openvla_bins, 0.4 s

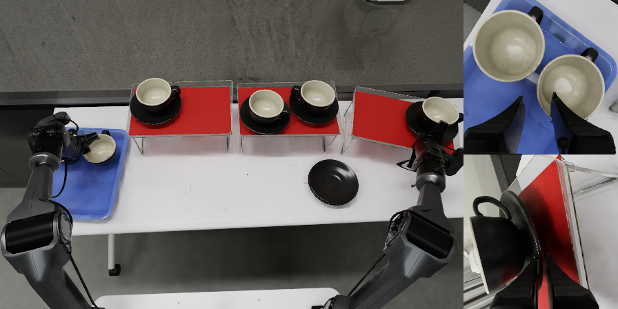R 584 -49 937, 45 -35 82, -32 80 51, 6. L -454 -7 924, -16 16 97, 85 -48 22, 28. Camera 936, 3 -48 -88

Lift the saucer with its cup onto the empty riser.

127 133 135 126 126 129 0 128 128 128 128 128 128 73
